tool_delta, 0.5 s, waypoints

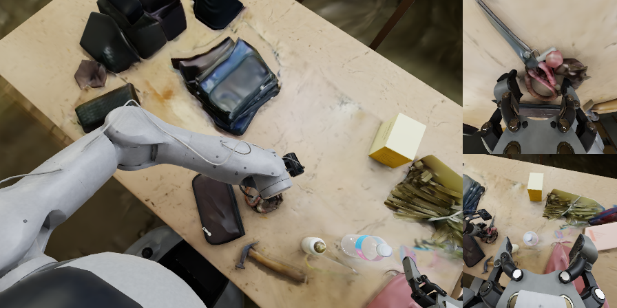R 405 586 -75, 34 60 73, 91 -1 -42, 121. L 99 880 133, 5 100 2, 42 0 -91, 80. Camera 891, 0 96 27, 100 0 0

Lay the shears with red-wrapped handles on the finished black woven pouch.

L501500500500500500462
